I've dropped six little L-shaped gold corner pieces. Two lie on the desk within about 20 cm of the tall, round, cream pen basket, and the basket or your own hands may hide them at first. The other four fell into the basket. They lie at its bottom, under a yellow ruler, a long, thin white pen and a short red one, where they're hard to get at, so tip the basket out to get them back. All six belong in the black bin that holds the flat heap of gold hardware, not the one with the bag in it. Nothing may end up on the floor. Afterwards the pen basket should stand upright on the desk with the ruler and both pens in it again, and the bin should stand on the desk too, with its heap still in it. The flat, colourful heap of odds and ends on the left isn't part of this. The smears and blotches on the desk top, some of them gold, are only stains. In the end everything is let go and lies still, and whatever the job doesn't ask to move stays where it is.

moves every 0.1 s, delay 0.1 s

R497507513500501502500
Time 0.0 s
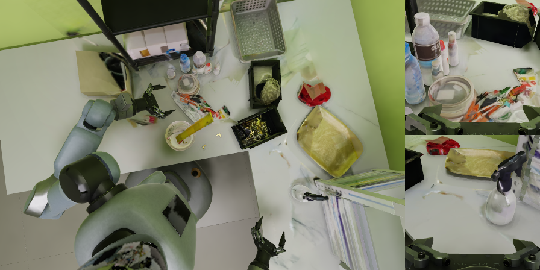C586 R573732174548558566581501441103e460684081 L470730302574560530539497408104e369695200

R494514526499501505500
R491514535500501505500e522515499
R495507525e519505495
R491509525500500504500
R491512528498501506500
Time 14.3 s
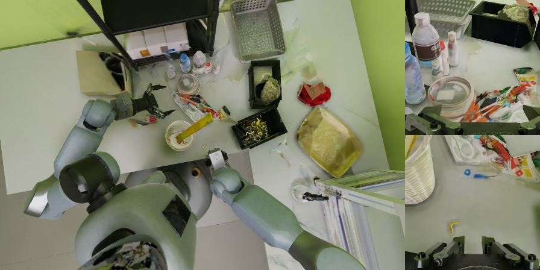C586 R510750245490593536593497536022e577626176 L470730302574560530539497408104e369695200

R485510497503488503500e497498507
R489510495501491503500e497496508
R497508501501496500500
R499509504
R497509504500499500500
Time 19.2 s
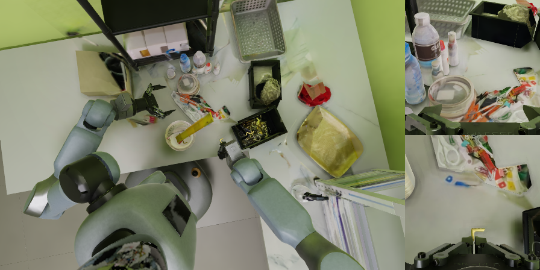C586 R525750255482591537589500545003e577621173 L470730302574560530539497408104e369695200

R535491516
R536491517501502499497
R535491518501503499497
R534494518e496492505
R535497520501502499497e496495508
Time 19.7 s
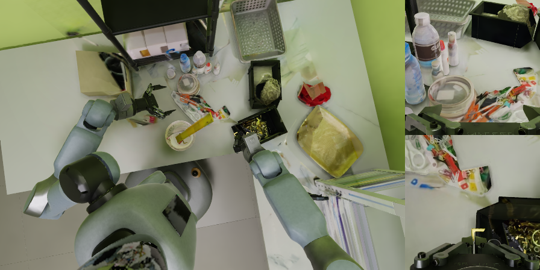C586 R540746262482591537591500542003e576617172 L470730302574560530539497408104e369695200

R533498521
R519499513
R511509507500502499497
R506516504
R506517504
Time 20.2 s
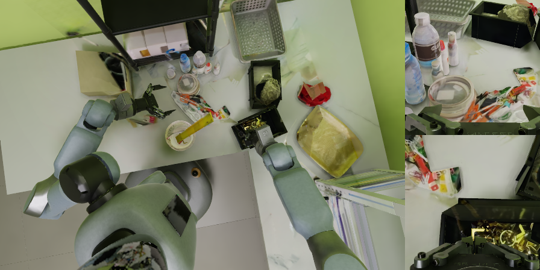C586 R549748267485591538592499540003e575618175 L470730302574560530539497408104e369695200

R506513505
R504511503
R501509502
R500508502
R500507502
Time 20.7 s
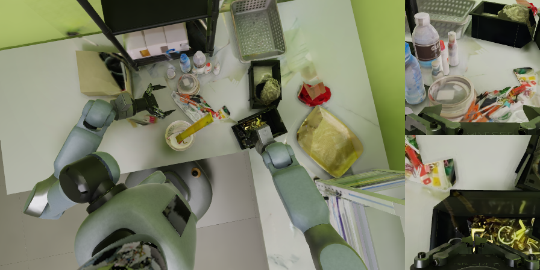C586 R550754268485591538592499539003e576622177 L470730302574560530539497408104e369695200

R502507502
R502507502
R501506502
R501503502501500500515
R501501502501500500515
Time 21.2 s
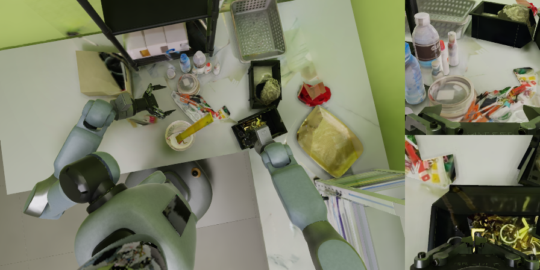C586 R550756268484591538592499540004e576624178 L470730302574560530539497408104e369695200

R502500502500500500512
R502500502
R502500502
hold
hold
